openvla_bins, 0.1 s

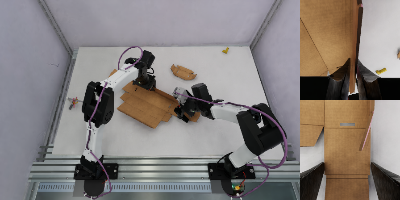R 165 53 1030, -58 3 82, 48 -80 37, 78. L 14 -62 1047, 17 26 95, 46 -88 15, 9. Camera 946, -4 -50 -87

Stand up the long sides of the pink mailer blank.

128 128 128 129 129 128 178 128 127 128 129 128 129 0
